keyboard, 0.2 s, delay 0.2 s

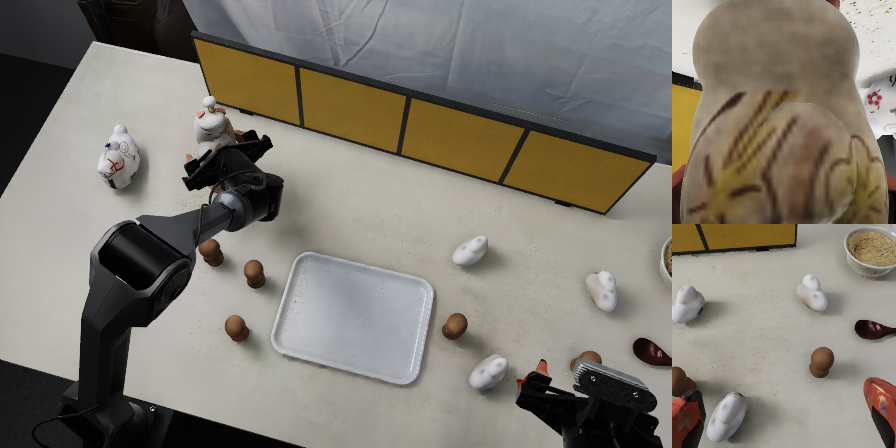R 317 757 132, 30 66 69, 93 -2 -38, 99. L -218 879 569, -49 50 71, -83 -2 -55, 84. Camera 985, 0 90 43, 100 0 0

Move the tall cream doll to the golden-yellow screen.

L> a1 r19 w1 x41
